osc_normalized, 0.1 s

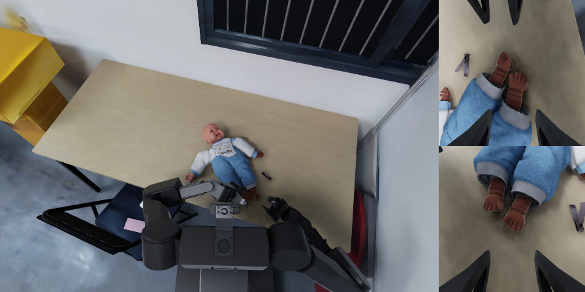R 263 -207 71, 59 54 -60, 75 -65 15, 45. L 286 -76 117, 20 -53 -82, -75 46 -48, 44. Camera -131 -4 1321, 50 3 -87, 2 -100 -2

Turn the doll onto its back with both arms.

[-0.005, 0.031, -0.004, -0.039, 0.004, -0.014, 0.09, 0.036, 0.134, -0.012, -0.079, 0.057, 0.120, 0.13]
